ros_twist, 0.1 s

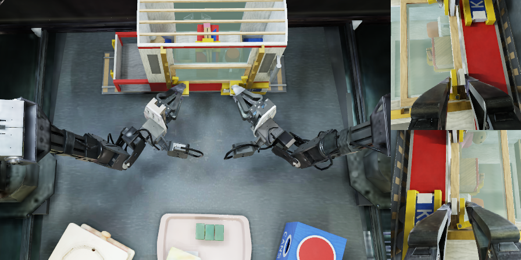R 183 -87 118, 75 66 -6, 5 3 100, 16. L 189 44 118, 74 -67 -7, -6 5 -100, 16. Camera -147 20 976, 26 -1 -96, -2 -100 0

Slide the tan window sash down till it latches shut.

right_twist: {linear: {x: -0.002, y: 0.001, z: -0.004}, angular: {x: 0.00, y: 0.00, z: 0.00}}
right_gripper: {position: 0.000}
left_twist: {linear: {x: 0.002, y: 0.001, z: -0.006}, angular: {x: -0.03, y: -0.02, z: 0.00}}
left_gripper: {position: 0.000}
